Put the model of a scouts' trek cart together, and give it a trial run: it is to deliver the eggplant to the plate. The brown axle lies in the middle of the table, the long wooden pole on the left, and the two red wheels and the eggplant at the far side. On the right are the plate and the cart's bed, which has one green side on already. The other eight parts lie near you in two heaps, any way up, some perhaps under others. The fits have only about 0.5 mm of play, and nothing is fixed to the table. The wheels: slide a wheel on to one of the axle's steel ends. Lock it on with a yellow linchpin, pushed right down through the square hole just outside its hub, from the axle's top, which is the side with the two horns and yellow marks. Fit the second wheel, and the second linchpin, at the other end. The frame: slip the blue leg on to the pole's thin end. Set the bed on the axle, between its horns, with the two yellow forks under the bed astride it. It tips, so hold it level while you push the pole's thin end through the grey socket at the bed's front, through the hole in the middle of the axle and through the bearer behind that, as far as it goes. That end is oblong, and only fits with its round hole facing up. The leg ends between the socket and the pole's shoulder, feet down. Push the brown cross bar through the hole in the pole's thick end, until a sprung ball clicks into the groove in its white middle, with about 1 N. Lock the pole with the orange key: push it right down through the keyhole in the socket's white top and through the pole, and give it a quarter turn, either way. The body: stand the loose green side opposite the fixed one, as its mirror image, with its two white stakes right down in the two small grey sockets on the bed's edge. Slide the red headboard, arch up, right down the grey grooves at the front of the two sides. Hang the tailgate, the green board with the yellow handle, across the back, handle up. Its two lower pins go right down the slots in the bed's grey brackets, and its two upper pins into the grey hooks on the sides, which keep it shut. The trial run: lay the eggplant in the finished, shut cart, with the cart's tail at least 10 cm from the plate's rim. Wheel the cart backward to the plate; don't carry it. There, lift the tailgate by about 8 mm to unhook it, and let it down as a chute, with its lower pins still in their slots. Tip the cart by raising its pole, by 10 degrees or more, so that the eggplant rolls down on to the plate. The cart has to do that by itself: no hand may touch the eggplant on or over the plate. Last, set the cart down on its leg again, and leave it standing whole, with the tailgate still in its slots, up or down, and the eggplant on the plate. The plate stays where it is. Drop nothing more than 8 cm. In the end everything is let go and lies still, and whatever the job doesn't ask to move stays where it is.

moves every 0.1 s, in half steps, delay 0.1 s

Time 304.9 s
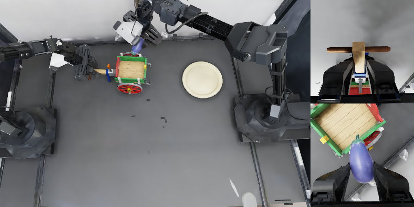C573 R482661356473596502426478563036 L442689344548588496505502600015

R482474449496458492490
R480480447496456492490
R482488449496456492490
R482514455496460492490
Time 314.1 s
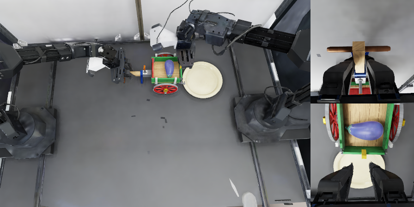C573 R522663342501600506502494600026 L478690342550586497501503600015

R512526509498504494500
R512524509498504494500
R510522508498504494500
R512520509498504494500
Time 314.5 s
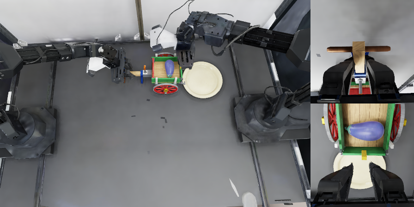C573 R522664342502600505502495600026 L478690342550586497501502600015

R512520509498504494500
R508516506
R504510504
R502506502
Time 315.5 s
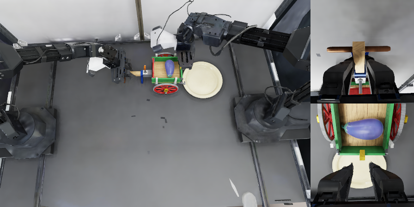C573 R524667343505600505504495600025 L478690342551586497501502600015

R500524498500502500495
R498520498
R500516498
R500514498
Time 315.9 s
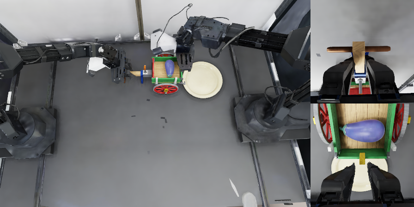C573 R524671343505600505505495600020 L478690342551586497501502600015

R500514498
R500516498
R500516498
R498510498
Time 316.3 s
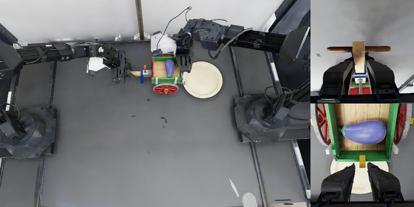C573 R524673343505600505505495600020 L478690342551586497501502600015

R498506498
hold
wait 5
R500498498500498500495
R498500498498498500495
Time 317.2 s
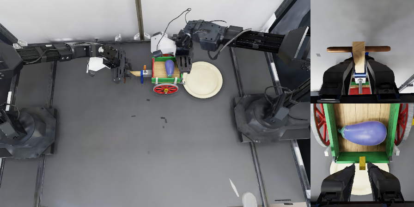C573 R524674343505600504505495600019 L478690342551586497501502600015

R500498500500500500494
R500498500500500500494
R500498500500500500495
R500498500500500500495
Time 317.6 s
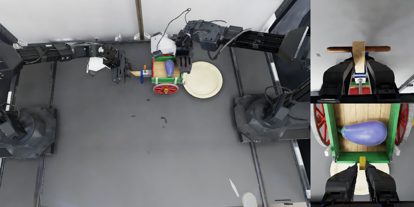C573 R524674343505600504505495600011 L478690342551586497501502600015

R500498500500500500495
R498498500500500500495
R498498502500500500495
R498498502500500500507
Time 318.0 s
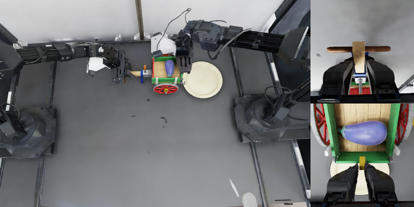C573 R524674343505600504505496600009 L478690342551586497501502600015

R500496502
R498490502
R498486500
R496484502
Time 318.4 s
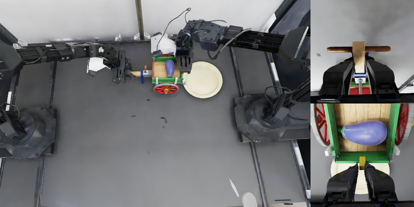C573 R524674343506600504505496600009 L478690342551586497501502600015

R496486500
R496488502
R498492502
R496490502
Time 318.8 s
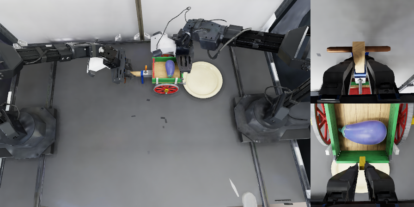C573 R524673342506600503505496600009 L478690341551586497501502600015

R496490502
R496490502
R496492502
R498494502
R498496502
R498496502
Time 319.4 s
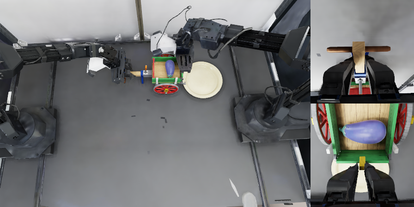C573 R524672343506600504505496600009 L478690342551586497501502600015

hold
hold
hold
hold
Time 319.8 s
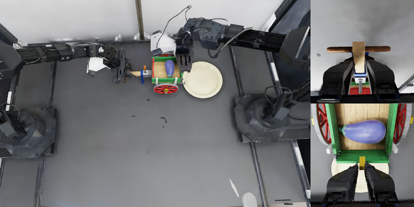C573 R524672343506600504505496600010 L478690342551586497501502600015

R514504499500500510500
R528510493499500522500
R540518494499500534500
R546526496498502538500
R546538496498502536500
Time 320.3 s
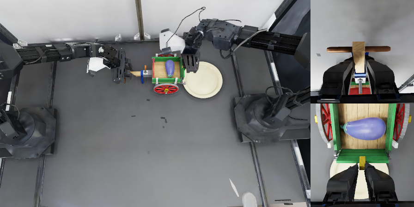C573 R527671342489599505504495600010 L478690342551586497501502600015

R546552494497502534500
R544560494495504534500
R542562494492506536500
R536562492492506536500
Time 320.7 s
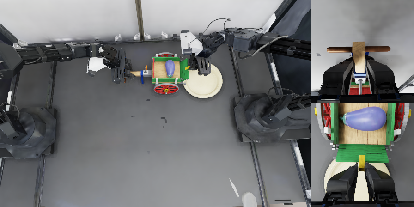C573 R533675342464593505503496600010 L478690342551586497501502600015

R532562491491508532500
R525554487489508524500
R519552487489508522500
R515546487489506522500
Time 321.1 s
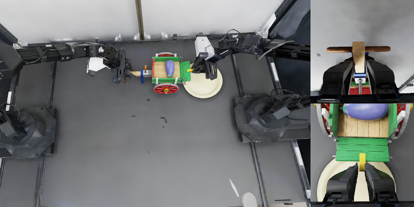C573 R537681342444583505503496600010 L478690342551586497501502600015

R513544487489506520500
R513538487487506515500
R508534490489506516500
R506532492491506520500
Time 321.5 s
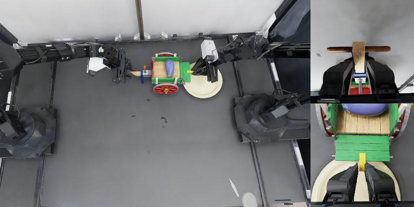C573 R537684343435576505504497600010 L478690342551586497501502600015

R504530494493506522500
R502528494493506520500
R504522494491504512500
R506518490492504506500 L504498498
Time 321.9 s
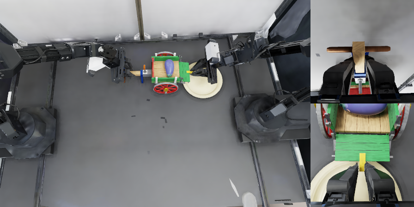C573 R537686344426567506505497600010 L478690342551586498501502600015

R507516488492504502500
R509516488492504500500
R509516488492502498500
R509514486492502498500
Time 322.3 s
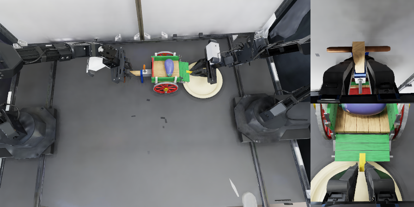C573 R537687344424565506505497600010 L478690342551586498500503600015

R509512488494502498500
R506510492
R504508492
R502504494
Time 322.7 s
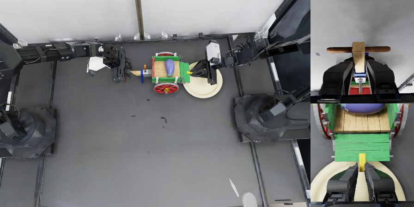C573 R538688343425565506507499600010 L479690342551586498501502600015

R502504494
R502502496
R502502496
L498502498
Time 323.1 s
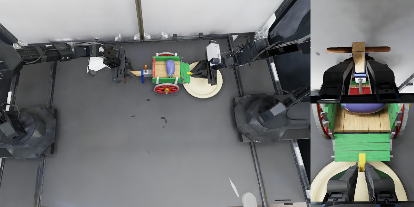C573 R538688343425566505507500600010 L479690342551586498501502600015

L496502500
L496502500
hold
L498502498
L496502500
L496502500
hold
L496504498
L498502500
hold
R500500500500500500514
R500502500500500500514
R498498502500500502509
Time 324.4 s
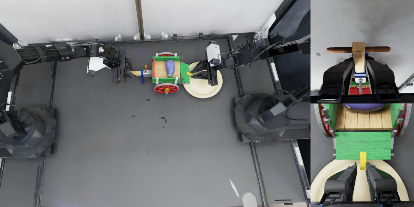C573 R538689342425566505506500600018 L479690342551586498501502600015

R496496504
R496496506
R498498504
R498496504
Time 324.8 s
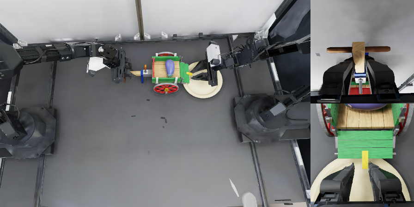C573 R538689342425566504506501600022 L478690342551586498501502600015

hold
R498498504
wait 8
R508470506
R516442511504500502500
R521424515508500502500
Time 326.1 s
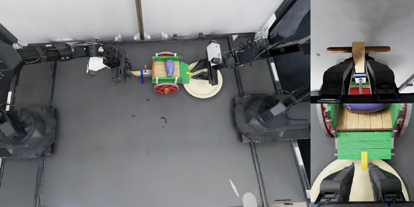C573 R539685343425566505507501600022 L478690342551586497501502600015

R517422525506498502500
R509422532
R504424540
R504426542502498498500
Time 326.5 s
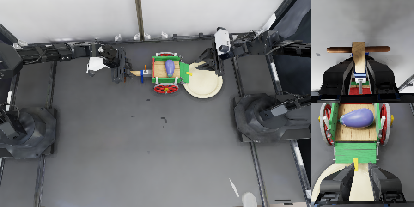C573 R541673347424565506507499600022 L478690342551586497501502600015

R504430542498500498500
R504442536
R503464522
R502484510
